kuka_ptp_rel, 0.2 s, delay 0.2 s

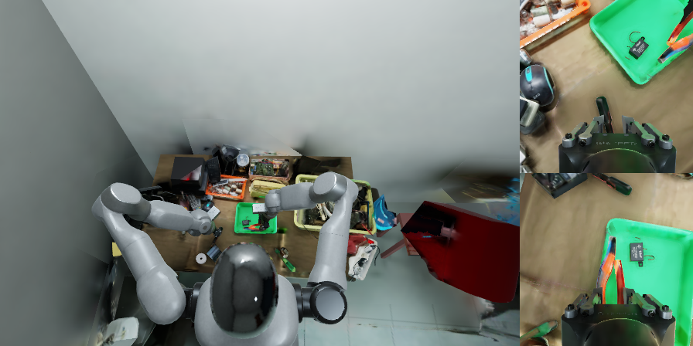R joints -150 -79 63 88 70 -17 -20, 416 -40 62, -4 23 -97, 99 13 -1, 31. L joints -33 -50 120 -111 -112 18 -22, 383 167 76, 20 -16 -97, -65 -76 -1, 29. Camera -91 -21 1475, 51 -1 -86, 0 -100 2

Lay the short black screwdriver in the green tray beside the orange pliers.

R: PTP_REL {A1 -0.40, A2 -0.40, A3 0.13, A4 -1.16, A5 -0.94, A6 0.75, A7 -1.27}
R: GRIP(17.3)
L: PTP_REL {A1 0.41, A2 0.48, A3 -0.35, A4 -0.53, A5 -2.02, A6 -1.03, A7 -2.11}
L: GRIP(28.4)
